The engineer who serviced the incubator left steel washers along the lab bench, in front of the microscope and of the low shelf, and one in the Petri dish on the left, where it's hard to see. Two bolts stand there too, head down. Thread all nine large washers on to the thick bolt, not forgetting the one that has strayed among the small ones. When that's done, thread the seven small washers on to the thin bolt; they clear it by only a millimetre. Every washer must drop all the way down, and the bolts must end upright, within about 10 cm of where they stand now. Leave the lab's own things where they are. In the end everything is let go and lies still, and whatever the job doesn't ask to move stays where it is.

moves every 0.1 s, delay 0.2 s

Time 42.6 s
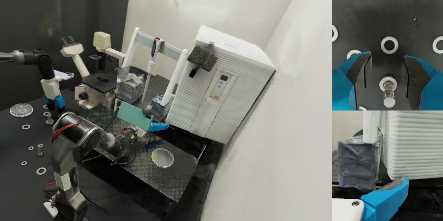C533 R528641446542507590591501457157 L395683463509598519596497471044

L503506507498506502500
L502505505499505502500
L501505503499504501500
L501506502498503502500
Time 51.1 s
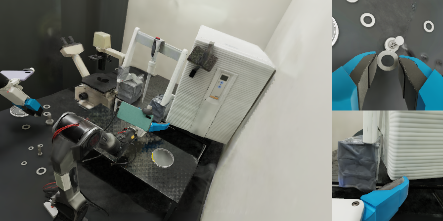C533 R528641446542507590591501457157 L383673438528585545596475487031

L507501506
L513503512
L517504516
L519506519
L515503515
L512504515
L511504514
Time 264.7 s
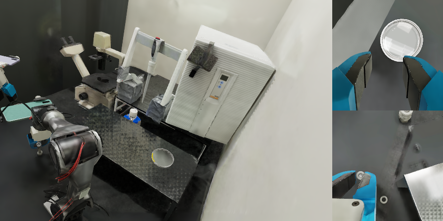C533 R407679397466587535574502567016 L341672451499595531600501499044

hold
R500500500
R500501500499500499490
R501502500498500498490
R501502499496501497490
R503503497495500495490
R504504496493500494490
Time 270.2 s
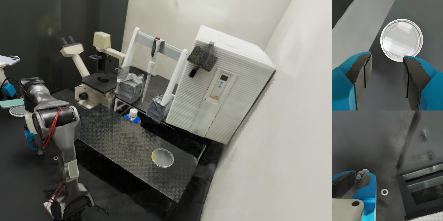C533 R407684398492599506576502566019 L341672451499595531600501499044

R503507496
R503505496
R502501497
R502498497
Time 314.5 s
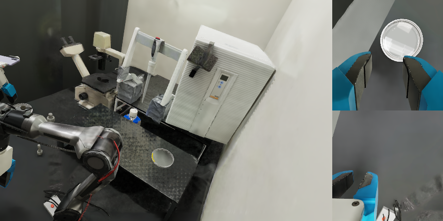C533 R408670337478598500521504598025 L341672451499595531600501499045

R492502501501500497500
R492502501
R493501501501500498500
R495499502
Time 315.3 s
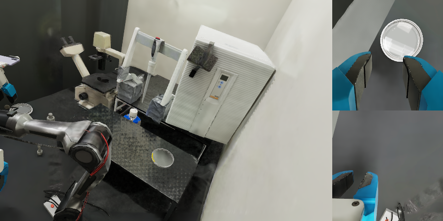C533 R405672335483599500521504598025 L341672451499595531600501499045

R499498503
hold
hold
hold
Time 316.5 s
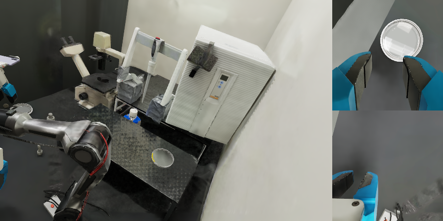C533 R404671336483599501521503598025 L341672451499595531600501499045

hold
hold
hold
hold
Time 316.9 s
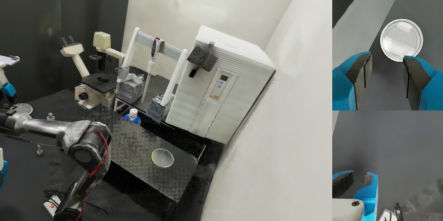C533 R404671336483599501521503598025 L341672451499595531600501499045

hold
hold
hold
hold
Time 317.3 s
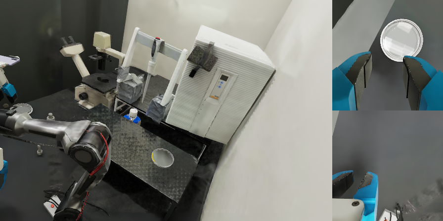C533 R404671336483599501521503598025 L341672451499595531600501499045

done
